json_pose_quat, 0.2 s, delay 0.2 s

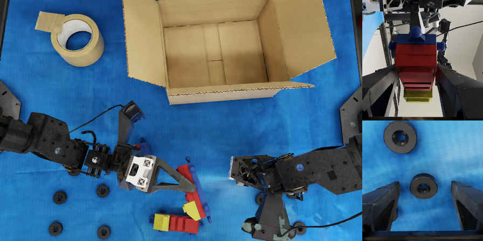R -113 -173 12, 0 -1 -100, 18 98 -1, 49. L -136 -7 151, -24 -97 0, 2 0 100, 31. Camera -135 11 681, 21 -2 -98, 1 -100 2
{"right": {"position": [-0.113, -0.173, 0.012], "rotation": [0.000, -0.090, -0.996, 0.006], "gripper": 0.049}, "left": {"position": [-0.136, -0.007, 0.151], "rotation": [0.703, 0.701, -0.079, -0.091], "gripper": 0.031}}

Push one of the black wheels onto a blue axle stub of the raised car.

{"right": {"position": [-0.111, -0.181, -0.003], "rotation": [-0.005, -0.091, -0.996, 0.019]}, "left": {"position": [-0.137, -0.007, 0.155], "rotation": [0.707, 0.697, -0.079, -0.092], "gripper": 0.020}}
